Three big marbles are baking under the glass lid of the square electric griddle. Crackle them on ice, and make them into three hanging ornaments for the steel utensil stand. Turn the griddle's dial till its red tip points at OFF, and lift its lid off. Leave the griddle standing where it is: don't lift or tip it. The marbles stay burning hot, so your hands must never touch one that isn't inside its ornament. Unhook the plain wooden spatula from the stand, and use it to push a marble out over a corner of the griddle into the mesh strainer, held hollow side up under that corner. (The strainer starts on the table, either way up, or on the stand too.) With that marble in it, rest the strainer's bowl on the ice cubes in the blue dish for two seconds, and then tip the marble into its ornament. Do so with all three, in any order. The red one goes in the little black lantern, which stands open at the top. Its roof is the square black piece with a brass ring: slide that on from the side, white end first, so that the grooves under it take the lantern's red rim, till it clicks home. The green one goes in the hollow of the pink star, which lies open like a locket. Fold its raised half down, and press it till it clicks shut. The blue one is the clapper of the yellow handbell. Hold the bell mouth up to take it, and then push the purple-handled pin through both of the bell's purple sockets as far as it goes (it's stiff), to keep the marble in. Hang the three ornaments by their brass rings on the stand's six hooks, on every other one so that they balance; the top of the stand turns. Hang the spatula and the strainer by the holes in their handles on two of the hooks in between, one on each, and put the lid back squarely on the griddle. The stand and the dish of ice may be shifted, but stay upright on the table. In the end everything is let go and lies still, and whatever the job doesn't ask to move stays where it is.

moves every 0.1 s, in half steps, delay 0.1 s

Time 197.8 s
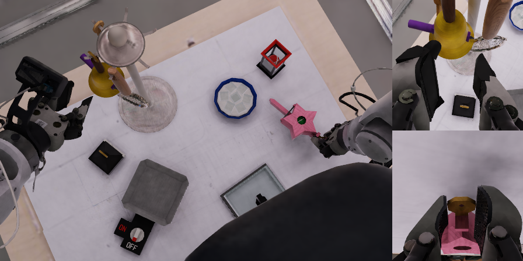C577 R573774303478597508429490430023e604636306 L451697307535558574590500457026e430591223

R476458513478530509490 L552462478498466499500e509460467
R471458515479530508490 L559460483499464497500
R464454516478528509490 L565460489500464500500
R460452519478528509490 L572464492500466500500
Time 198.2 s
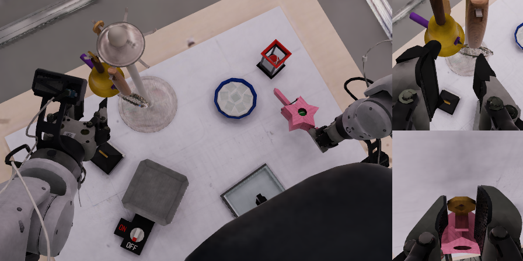C577 R567766303473596495418475449023e609630304 L459690304511559580599501486026e434585220

R459452521478528509490 L579464502501468498500
R457450520478528509490 L580468509501468498500
R455448521478528509490 L577476519503468499500e521532554
R452446522477528511490 L577484525503466499500e535540567
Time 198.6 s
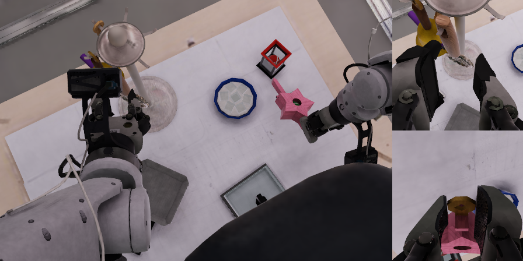C577 R559757305466593484411463473023e612626303 L471684306488558581599502513026e439585226

R451446523477528511490 L558500536504468497500
R453446524478528509490 L544512543504472497500
R451444523478528509490 L518512526501484498500e555504533
R450442523477528511490 L512504508e545480508
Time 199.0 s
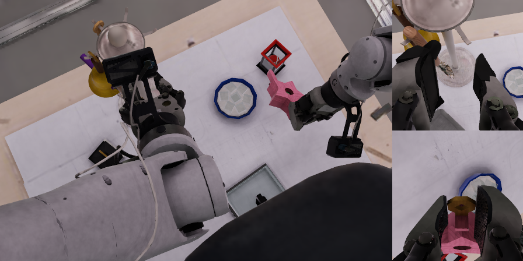C577 R549746309456586476411454499023e614625301 L480685312475558578595499532026e447591236

R470464517488516507490 L496496503
R472466518488516507490 L497498501
R462454515479522508490
R468464516488516507490 Le526482497
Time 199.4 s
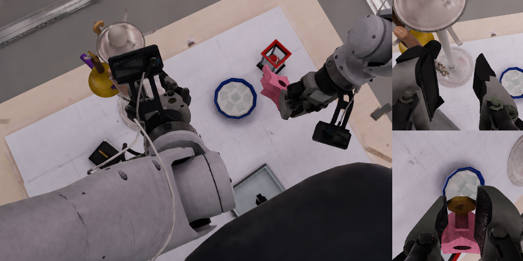C577 R542737311447580472415451519023e616625301 L480685312474557578595500532026e452589236

R469462519488516507490e512504494 Le530480497
R463452518481522508490 L495498502
R468462516487516509490 L496500500
R471464515486516507490
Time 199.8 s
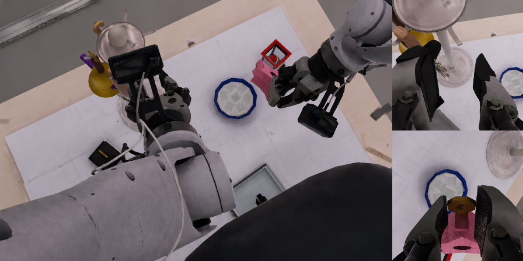C577 R535730315440574471421449533023e617625300 L480685312474557578595500532026e455587236

R463454518479522508490
R468462516487516509490 Le516490499
R470464517485516508490 Le519490498
R462454520478522509490
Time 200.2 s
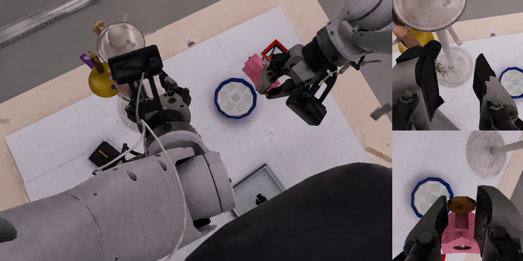C577 R529722317433567470429451551023e617625300 L480685313474557578595500532026e456586236

R470464517488514507490
R471464515486514507490
R465452519478522509490e508510497
R472464518488514507490e508510497
